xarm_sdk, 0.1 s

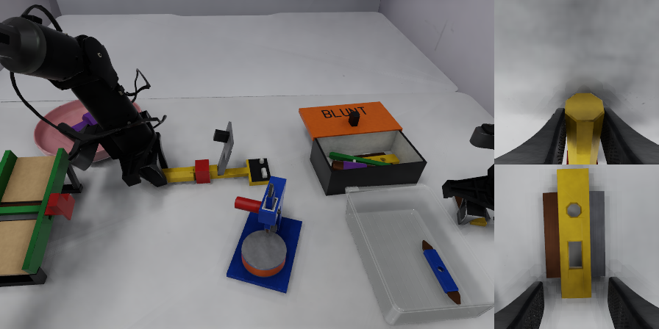R 311 -396 17, 25 -6 -97, -24 -97 0, 47. L 428 117 19, 2 -31 -95, 100 6 1, 25. Camera -2 -16 427, 74 -4 -67, -5 -100 0
right.set_servo_cartesian([311.0, -395.8, 16.9, 179.9, -14.9, -13.8])
right.set_gripper_position(399)
left.set_servo_cartesian([428.4, 116.7, 19.4, 179.6, 18.3, 93.4])
left.set_gripper_position(213)

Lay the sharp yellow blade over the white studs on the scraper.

right.set_servo_cartesian([310.8, -395.8, 13.7, 179.7, -14.6, -13.4])
right.set_gripper_position(407)
left.set_servo_cartesian([428.4, 116.7, 19.4, 179.7, 18.3, 93.4])
left.set_gripper_position(0)
